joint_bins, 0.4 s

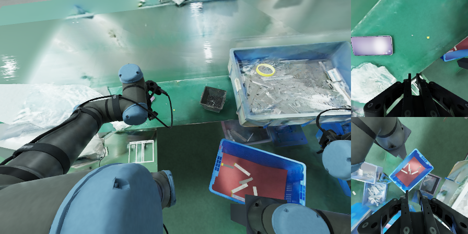R joints -92 -54 -137 -80 89 -126, 229 -426 168, -1 1 -100, 83 55 0, 29. L joints -72 -82 -138 -51 92 45, 365 260 66, 0 0 -100, -46 -89 0, 18. Camera 27 32 775, 44 12 -89, 13 -99 -7

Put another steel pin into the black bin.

128 128 128 128 128 128 83 138 123 121 140 128 135 52
